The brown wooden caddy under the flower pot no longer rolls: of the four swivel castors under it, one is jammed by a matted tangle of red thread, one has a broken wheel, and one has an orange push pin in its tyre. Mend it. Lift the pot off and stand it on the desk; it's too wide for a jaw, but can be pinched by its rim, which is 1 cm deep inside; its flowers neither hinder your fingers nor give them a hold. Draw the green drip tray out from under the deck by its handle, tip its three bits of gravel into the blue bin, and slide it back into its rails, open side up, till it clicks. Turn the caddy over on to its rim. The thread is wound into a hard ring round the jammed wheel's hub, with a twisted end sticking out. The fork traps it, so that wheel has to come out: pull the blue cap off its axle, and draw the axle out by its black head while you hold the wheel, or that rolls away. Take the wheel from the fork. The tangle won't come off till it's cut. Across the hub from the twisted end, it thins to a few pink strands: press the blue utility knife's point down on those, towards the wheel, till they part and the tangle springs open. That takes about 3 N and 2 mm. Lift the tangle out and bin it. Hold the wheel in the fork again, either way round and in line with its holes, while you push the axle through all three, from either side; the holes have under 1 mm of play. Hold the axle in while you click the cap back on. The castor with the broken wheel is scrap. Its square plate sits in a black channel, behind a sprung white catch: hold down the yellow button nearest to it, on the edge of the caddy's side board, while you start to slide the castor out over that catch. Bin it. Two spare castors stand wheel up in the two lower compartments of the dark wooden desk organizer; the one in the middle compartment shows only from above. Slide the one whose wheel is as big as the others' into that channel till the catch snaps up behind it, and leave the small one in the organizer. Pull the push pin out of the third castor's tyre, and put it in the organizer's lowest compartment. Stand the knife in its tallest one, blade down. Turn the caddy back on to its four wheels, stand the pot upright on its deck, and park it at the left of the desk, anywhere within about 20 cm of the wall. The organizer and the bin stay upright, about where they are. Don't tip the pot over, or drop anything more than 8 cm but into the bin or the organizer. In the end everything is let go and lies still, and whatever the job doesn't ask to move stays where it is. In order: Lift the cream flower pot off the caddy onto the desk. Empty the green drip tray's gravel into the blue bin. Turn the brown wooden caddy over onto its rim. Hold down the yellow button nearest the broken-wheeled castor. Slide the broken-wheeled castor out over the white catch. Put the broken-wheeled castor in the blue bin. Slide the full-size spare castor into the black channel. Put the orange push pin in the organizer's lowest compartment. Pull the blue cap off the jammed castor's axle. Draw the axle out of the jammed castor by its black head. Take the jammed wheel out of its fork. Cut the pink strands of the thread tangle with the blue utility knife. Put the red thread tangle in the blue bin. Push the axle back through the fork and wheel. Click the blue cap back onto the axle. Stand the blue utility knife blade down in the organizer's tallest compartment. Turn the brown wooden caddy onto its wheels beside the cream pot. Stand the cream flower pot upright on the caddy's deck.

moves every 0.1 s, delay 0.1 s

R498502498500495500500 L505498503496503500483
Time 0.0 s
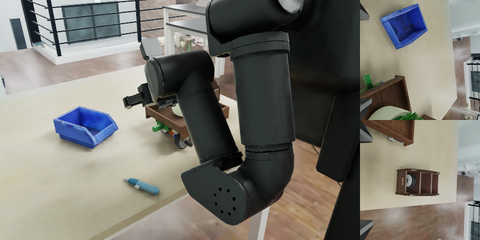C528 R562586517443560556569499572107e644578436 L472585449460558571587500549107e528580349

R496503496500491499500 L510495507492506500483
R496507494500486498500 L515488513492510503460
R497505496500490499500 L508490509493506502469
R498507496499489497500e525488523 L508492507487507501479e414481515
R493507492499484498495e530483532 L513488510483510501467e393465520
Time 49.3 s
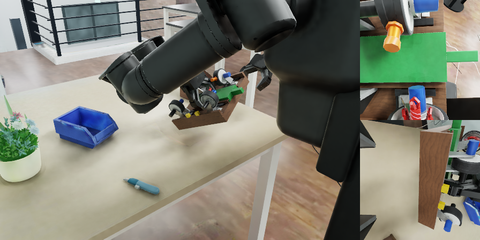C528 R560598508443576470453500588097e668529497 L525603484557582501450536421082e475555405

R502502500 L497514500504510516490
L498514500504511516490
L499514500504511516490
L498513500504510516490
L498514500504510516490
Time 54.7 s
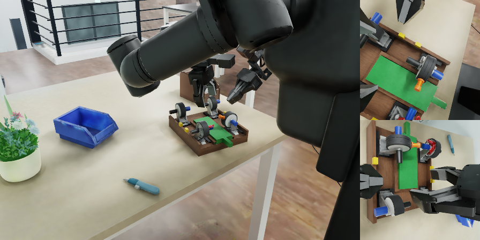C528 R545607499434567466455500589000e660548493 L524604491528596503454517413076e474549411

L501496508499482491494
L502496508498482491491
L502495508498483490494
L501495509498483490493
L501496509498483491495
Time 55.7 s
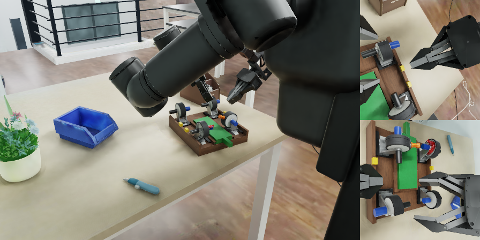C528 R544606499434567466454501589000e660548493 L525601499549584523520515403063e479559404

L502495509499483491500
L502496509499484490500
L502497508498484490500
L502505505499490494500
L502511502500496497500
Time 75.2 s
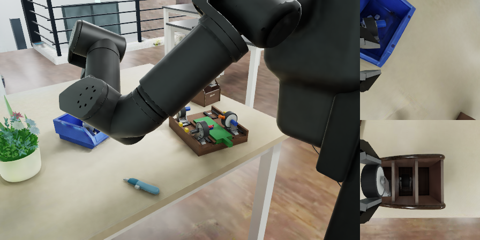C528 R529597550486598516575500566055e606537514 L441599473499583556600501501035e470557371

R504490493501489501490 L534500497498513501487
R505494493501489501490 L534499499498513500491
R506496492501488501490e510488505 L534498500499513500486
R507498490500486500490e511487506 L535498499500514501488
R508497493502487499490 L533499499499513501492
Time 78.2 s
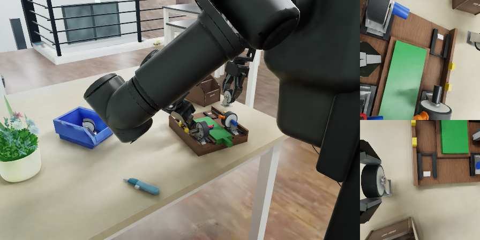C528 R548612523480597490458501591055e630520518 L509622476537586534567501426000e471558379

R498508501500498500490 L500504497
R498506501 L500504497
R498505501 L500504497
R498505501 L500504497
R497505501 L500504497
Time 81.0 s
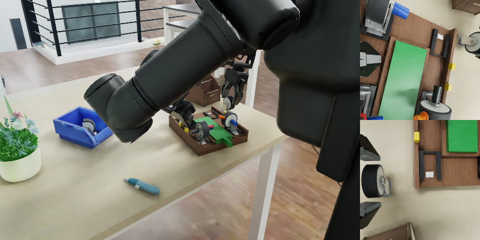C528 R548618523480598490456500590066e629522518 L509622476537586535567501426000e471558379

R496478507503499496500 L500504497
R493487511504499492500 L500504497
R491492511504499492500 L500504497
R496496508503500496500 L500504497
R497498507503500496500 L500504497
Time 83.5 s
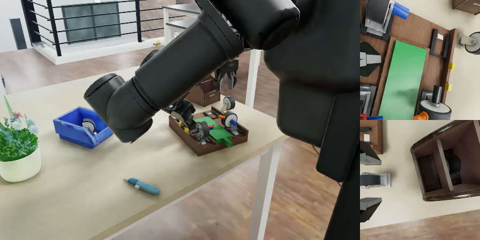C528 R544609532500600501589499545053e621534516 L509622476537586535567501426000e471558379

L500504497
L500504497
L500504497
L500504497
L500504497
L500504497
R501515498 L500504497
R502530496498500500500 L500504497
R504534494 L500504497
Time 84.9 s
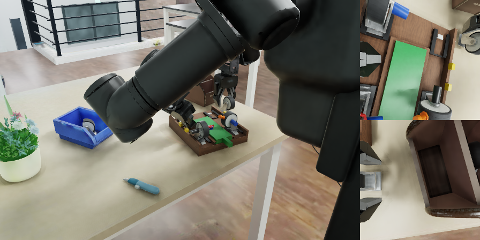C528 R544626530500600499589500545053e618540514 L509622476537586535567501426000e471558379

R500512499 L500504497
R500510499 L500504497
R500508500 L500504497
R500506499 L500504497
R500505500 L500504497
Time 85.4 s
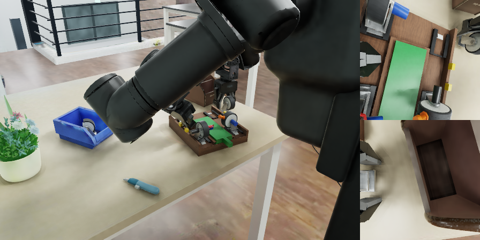C528 R544630530500600499589500545053e617542513 L509622476537586535567501426000e471558379

R499506500 L500504497
R499506500 L500504497
R499505499500501500492 L500504497
R501504499500501499492 L500504497
R502504498499500499485 L500504497
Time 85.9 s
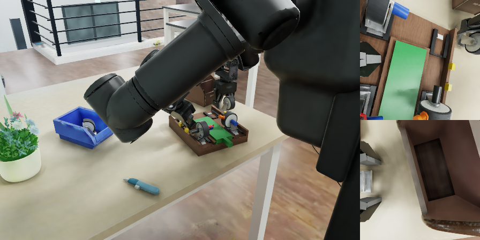C528 R544631531500600500590500544048e616542513 L509622476537586535567501426000e471558379

R502504496499500499489 L500504497
R501504496499500500487 L500504497
R501503495499500500491 L500504497
R502503494499499500494 L500504497
R503502495 L500504497
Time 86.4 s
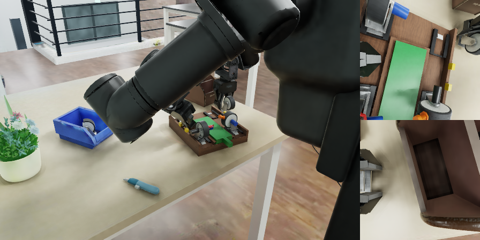C528 R544631531500600500590500545036e616542513 L509622476537586535567501426000e471558379

R502502497499500499465 L500504497
R502502498499500499465 L500504497
R501502498500500499466 L500504497
R501502498 L500504497
R501502498 L500504497
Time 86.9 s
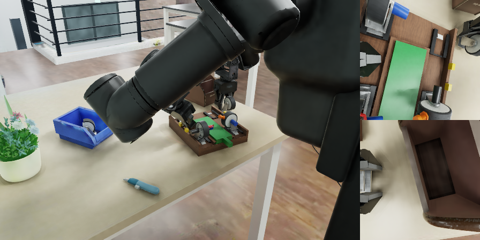C528 R544631531501600499590500544035e617541513 L509622476537586535567501426000e471558379

R501502498 L500504497
R501502498 L500504497
R501502498 L500504497
R501501498 L500504497
R501501498 L500504497
R501502498 L500504497
R501502499 L500504497
R501502499 L500504497
R501489499 L500504497
R501477499 L500504497
R494464501500501501490 L500504497
R487458501501502502490 L500504497
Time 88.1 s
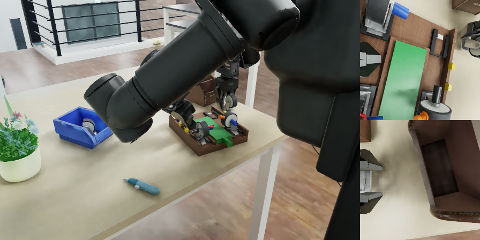C528 R545626529502600498590499545035e618541513 L509622476537586535567501426000e471558379

R474470498502504502490 L500504497
R465485496502506502490 L500504497
R467493493501505502490 L500504497
R469494495501505502490 L500504497
R470495496501506501490 L500504497
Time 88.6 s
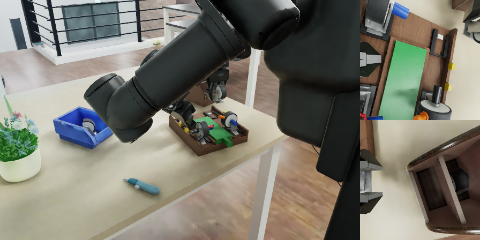C528 R533617527501600501593499537035e613539514 L509622476537586535567501426000e471558379

R470496495501505501490e477495500 L500504497
R478497497501504501490e482492501 L500504497
R488502499 L500504497
R494507497 L500504497
R496509496501501501490 L500504497
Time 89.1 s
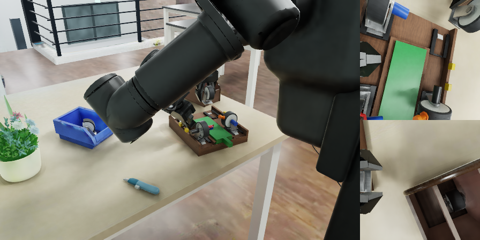C528 R523617524500600502595500531035e605539513 L509622476537586535567501426000e471558379

R497508497 L500504497
R497506496 L500504497
R497506496e496495501 L500504497
R497505498500501500490e496494502 L500504497
R497502500 L500504497
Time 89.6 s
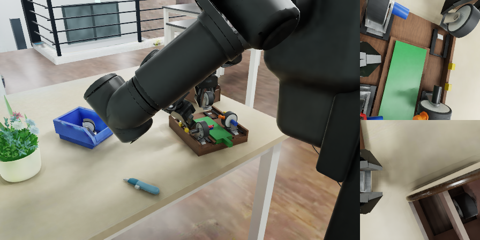C528 R523622523500600503595499530035e604540513 L509622476537586535567501426000e471558379

R496502499 L500504497
R498501500 L500504497
L500504497
R498499502 L500504497
R498499502 L500504497
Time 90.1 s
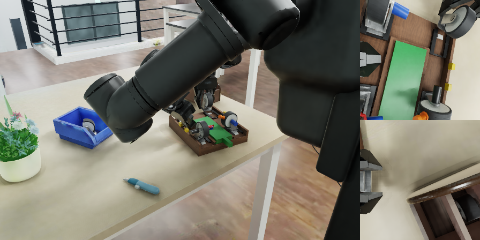C528 R522622522499600503596500530035e603539512 L509622476537586535567501426000e471558379

R498499502 L500504497
R498498501 L500504497
R498498501 L500504497
R498498501 L500504497
R498498501 L500504497
R498498501 L500504497
R498499501 L500504497
R499499501 L500504497
L500504497
L500504497
L500504497
L500504497
L500504497
R499502501499501500490 L500504497
R498504501 L500504497
R498505499498501499490 L500504497
R500504496 L500504497
R502503495 L500504497
R503502494 L500504497
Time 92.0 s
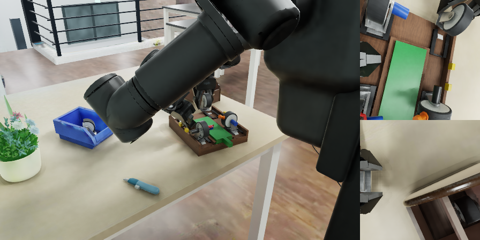C528 R522624522500600501596500528035e602539512 L509622476537586535567501426000e471558379

R503501494e502495503 L500504497
R505501497e503494503 L500504497
R506500501 L500504497
R503501500500496500490 L500504497
R499500497499492500490 L500504497
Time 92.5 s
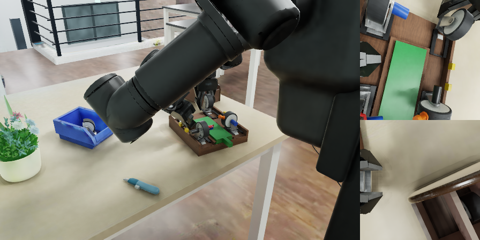C528 R523624521500600501595500531035e602538513 L509622476537586535567501426000e471558379

R498500497500490500490 L500504497
R497500497500490500490 L500504497
R498501497499493499490 L500504497
R499501497499497499490 L500504497
R500501496499498499490 L500504497
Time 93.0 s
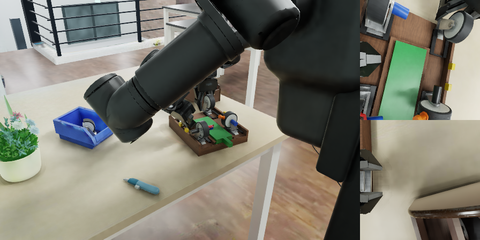C528 R522624519500600500590500543035e600537513 L509622476537586535567501426000e471558379

R500501495498497499490 L500504497
R500501496 L500504497
R499500498 L500504497
L500504497
L500504497
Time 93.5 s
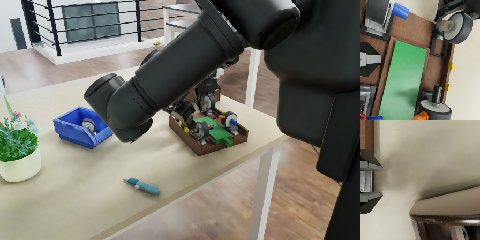C528 R522624518501600498589500545035e599537513 L509622476537586535567501426000e471558379

L500504497
L500504497
L500504497
L500504497
L500504497
R500500499500500500514 L500504497
R500500499500500500509 L500504497
R500500499500500500507 L500504497
L500504497
L500504497
L500504497
R500500503 L500504497
R498499505 L500504497
R497498507501501501500 L500504497
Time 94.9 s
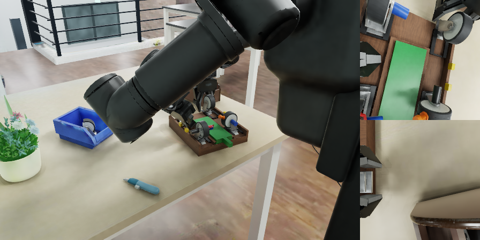C528 R522624519501600498589500545043e599537513 L509622476537586535567501426000e471558379

R496498506 L500504497
R497498507502500501500 L500504497
R497498507 L500504497
R498498504501500500463 L500504497
R499499502500500500463 L500504497
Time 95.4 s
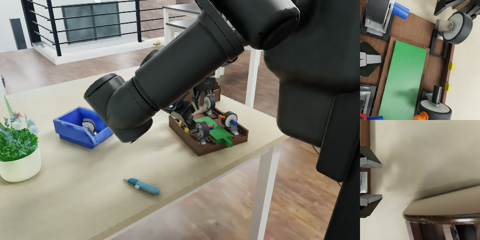C528 R521623521500600500589500545038e598536513 L509622476537586535567501426000e471558379

R500500502500500500474 L500504497
R500500501500500500494 L500504497
L500504497
L500504497
L500504497
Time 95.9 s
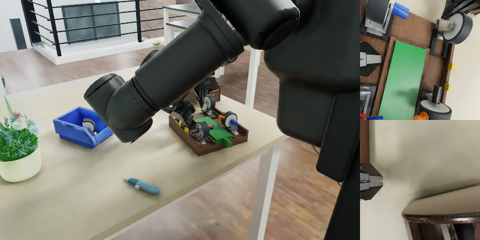C528 R521623521500600500589500545003e598536513 L509622476537586535567501426000e471558379

L500504497
R501500499 L500504497
R502500497 L500504497
R503501495 L500504497
R504501494 L500504497
R504501494 L500504497
R504501495 L500504497
R505501495 L500504497
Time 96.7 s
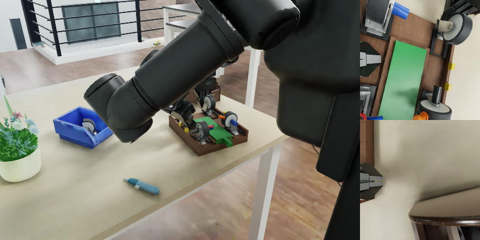C528 R521623518500600500589500545003e599536513 L509622476537586535567501426000e471558379

R505501495 L500504497
R504501494 L500504497
R504501493 L500504497
R504501494 L500504497
R504501495 L500504497
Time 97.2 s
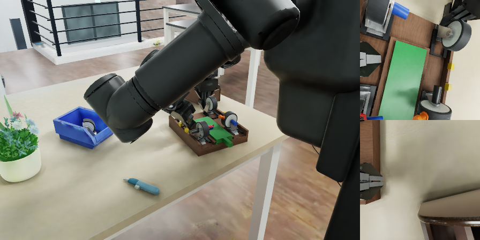C528 R523623515500600500589500545003e602537513 L509622476537586535567501426000e471558379

R505501495 L500504497
R505501495 L500504497
R504501495e503496503 L500504497
R504501495e503495503 L500504497
R504501495 L500504497
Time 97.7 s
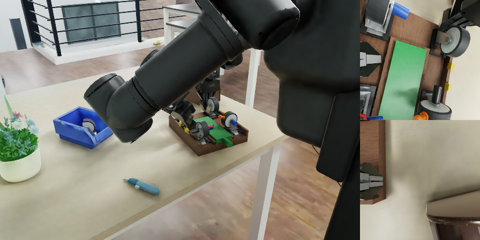C528 R524623513500600500589500545003e603537514 L509622476537586535567501426000e471558379

R505501495 L500504497
R505501494 L500504497
R505501494 L500504497
R505501493 L500504497
R505502494 L500504497
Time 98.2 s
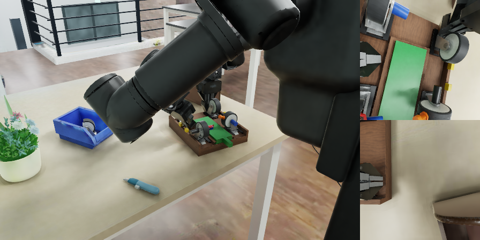C528 R525622510500600500589500545003e605536514 L509622476537586535567501426000e471558379

R505502494 L500504497
R504502496 L500504497
R503501498 L500504497
R502501499 L500504497
R502502499 L500504497
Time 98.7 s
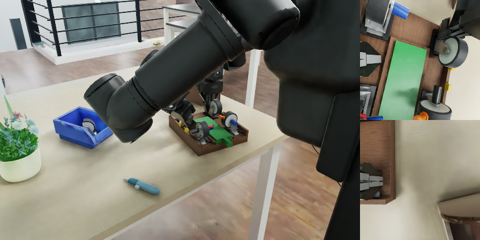C528 R526622509500600500589500545003e606536514 L509622476537586535567501426000e471558379

R502502499 L500504497
R502502500 L500504497
R502502499 L500504497
R502502499 L500504497
R502501499 L500504497
R502501499 L500504497
R502502499 L500504497
R502502499 L500504497
R502502499 L500504497
R502501499 L500504497
R502501499 L500504497
R502501499 L500504497
R502501499 L500504497
R501501499 L500504497
L500504497
L500504497
L500504497
L500504497
L500504497
R499497504 L500504497
R496492509 L500504497
R495470509 L500504497
R495449507 L500504497
R496444504502499503500 L500504497
R497450502502497504500 L500504497
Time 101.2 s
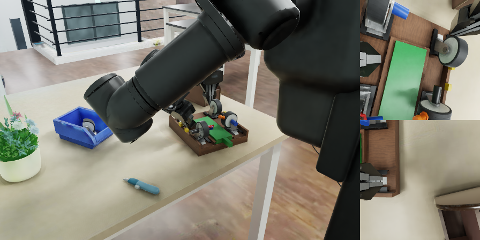C528 R526608511501600500589499546003e608531516 L509622476537586535567501426000e471558379

R502470497504491506500 L500504497
R505486494506486508500 L500504497
R508496491506483508500e518488504 L500504497
R508497491507483508500e518488503 L500504497
R509496492507484508500 L500504497
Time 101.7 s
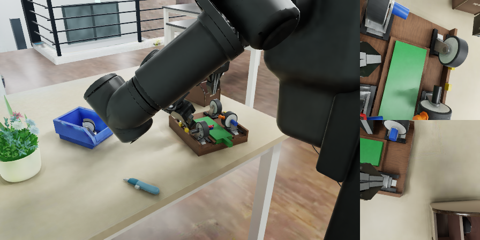C528 R529600507489599506577504564003e615526518 L509622476537586535567501426000e471558379

R509497490506484508500 L500504497
R509497491506484508500 L500504497
R509497490506483508500 L500504497
R509497490506483508500 L500504497
R509497489506484508500 L500504497
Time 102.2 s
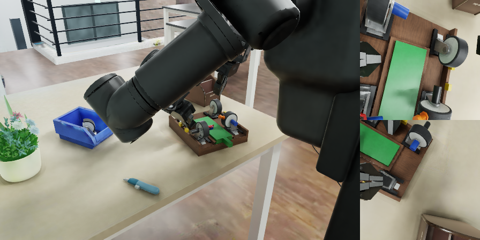C528 R533599502472595512553505585003e625524519 L509622476537586535567501426000e471558379

R509497489506484508500 L500504497
R509498489506483508500 L500504497
R508498488505483507505 L500504497
R507498485504483507505 L500504497
R503497482502483507510e516503495 L500504497
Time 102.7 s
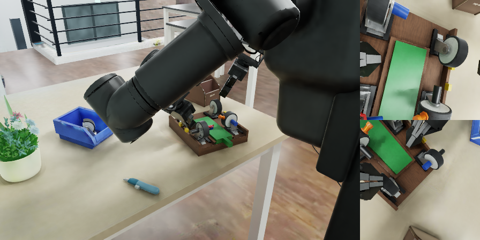C528 R537599496456589510524501597004e635523517 L509622476537586535567501426000e471558379

R501498480500483506509 L500504497
R498497480500482506514 L500504497
R499497479500482506510 L500504497
R499497478499482506515 L500504497
R499498478499482506511 L500504497
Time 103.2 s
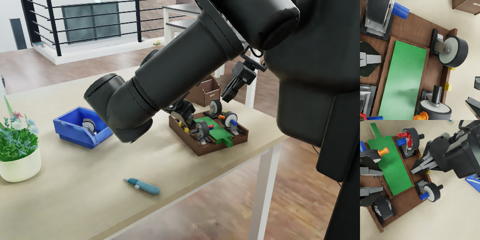C528 R537598485445584493491502600021e640523516 L509622476537586535567501426000e471558379

R500499488500490503507 L500504497
R500499489500491503500 L500504497
R498498488500489504500 L500504497
R499498487499489504500 L500504497
R499499493500494502500 L500504497
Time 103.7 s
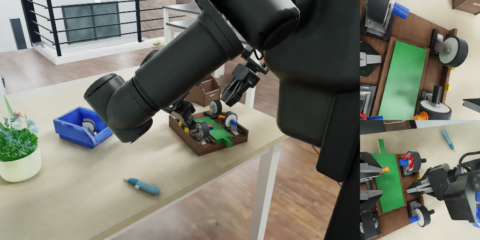C528 R537598477443580480469502595030e641523515 L509622476537586535567501426000e471558379

R500499495500495501500 L500504497
R499498494500494502500 L500504497
R498498493500494503500 L500504497
R498498494500495502500 L500504497
R499498494500495502500 L500504497
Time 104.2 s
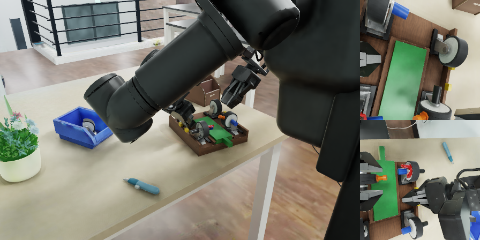C528 R537598473443578474459501591030e641524515 L509622476537586535567501426000e471558379

R498498494500494502500e501505498 L500504497
R498498495500495502500 L500504497
R498498498 L500504497
R498498500 L500504497
R498498501 L500504497
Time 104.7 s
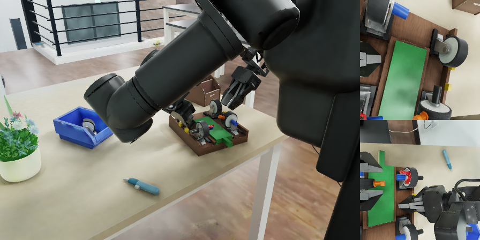C528 R537598471444577470453501588030e641525514 L509622476537586535567501426000e471558379

R498498501 L500504497
R498498502 L500504497
R498498502 L500504497
R499499501 L500504497
R499499501 L500504497
R499499501 L500504497
R499499501 L500504497
R499499501 L500504497
L500504497
L500504497
R494508500 L500504497
R490515499501500499500 L500504497
R490518498 L500504497
R494512498 L500504497
R496510498 L500504497
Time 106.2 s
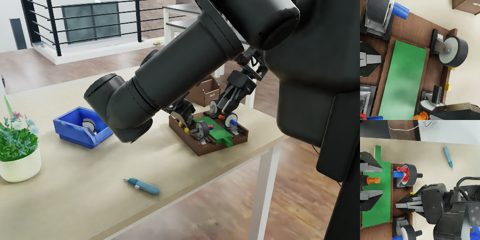C528 R533602470444577470453499588030e637528515 L509622476537586535567501426000e471558379

R496510498 L500504497
R496510497 L500504497
R497509498 L500504497
R497507498 L500504497
R497507498 L500504497
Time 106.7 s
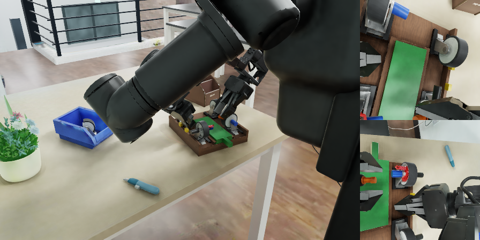C528 R531605469444577470453500588030e634530515 L509622476537586535567501426000e471558379

R497507498 L500504497
R498507498 L500504497
R499505499 L500504497
R500503500 L500504497
R500502500500501500471 L500504497
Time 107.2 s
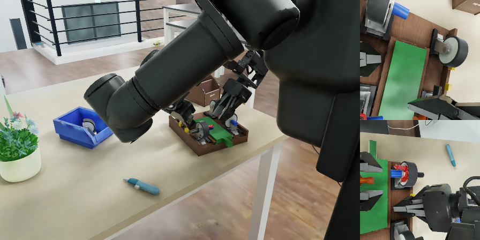C528 R530608469444577470453500588030e633532515 L509622476537586535567501426000e471558379

R500502500500500500471 L500504497
R500501499500500500481 L500504497
R500501500500500499490 L500504497
R501501500500500499490 L500504497
R500501500500500500490 L500504497
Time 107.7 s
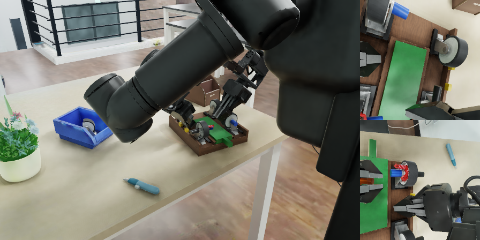C528 R530608469443577471453499588011e633532515 L509622476537586535567501426000e471558379

R500500500 L500504497
L500504497
L500504497
L500504497
L500504497
L500504497
L500504497
L500504497
R498499498 L500504497
R495498497 L500504497
R491495494 L500504497
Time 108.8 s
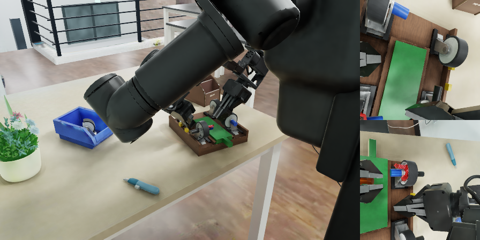C528 R530608469444577471454499589011e632532515 L509622476537586535567501426000e471558379

R487492493 L500504497
R492478497 L500504497
R502469504 L500504497
R505467507 L500504497
R503477518501500500490 L497493495
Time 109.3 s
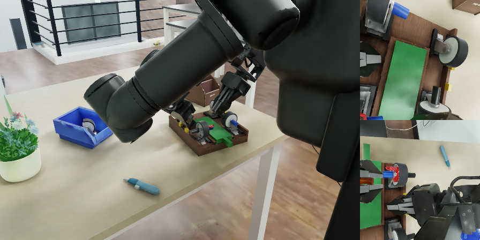C528 R529600468444577471454500589011e631529516 L509622476537586535567501426000e471558378

R502486530501501498490 L494483493
R501491532 L494479495
R499496533501502499490e508497499 L492474497
R499501536501502498490e506500498 L491469494
R499503540502503497490 L489465494501500500500
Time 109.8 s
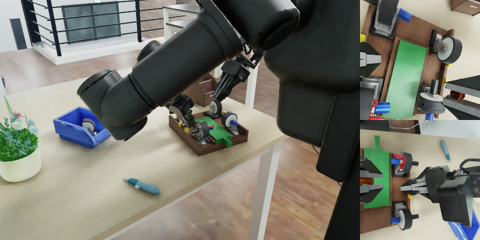C528 R530594480446579472454500589011e635524517 L508615472537587533567499426000e468555376

R499502527 L492476497
R499501527 L493485494503502497514
R499501532501501498490 L494488489504503493510
R500503541502503497490 L491489485505503493507
R498501527 L494493490503502496500
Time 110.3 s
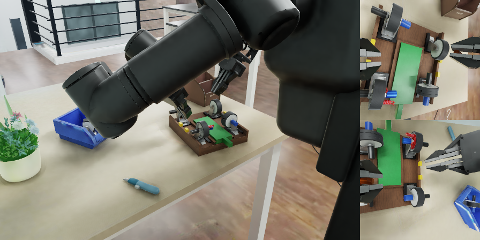C528 R530596496448582475457500590011e636523517 L504605468544582536564499423009e465550369

R499502526501502499490 L494495489503502495510
R499502531500501498490 L496494487505504492510
R499503539501502497490 L490496483505503491508
R498501526 L493498488503502494500
R498501525501501499490 L493498488503502494512
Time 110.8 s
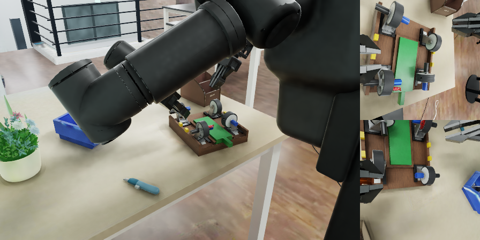C528 R530597512450584478460500591011e635522517 L502602462556573540559498420019e465545357

R498502531501501498490e494504501 L496494487505503492511
R499503539502502497490e492505501 L491496484505503492508
R498502524 L494498489503502495500
R499502524500502499490 L494498489503502494500
R499502531500501498490 L495494486506504492500
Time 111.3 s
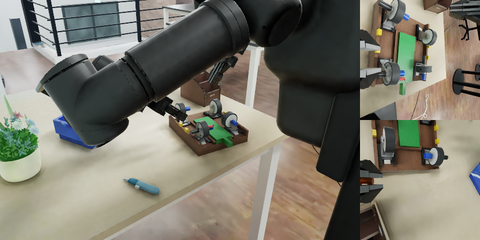C528 R530598525453586480461500592011e632522518 L501600457566563541555498416029e465542351

R499503539502502498490 L491496483506504492500
R498501526 L493498489503502494500
R499505524501501498490 L494499490503502494500
R498508529 L495497488505503492500
R497509532501502498490 L494499486505503492500
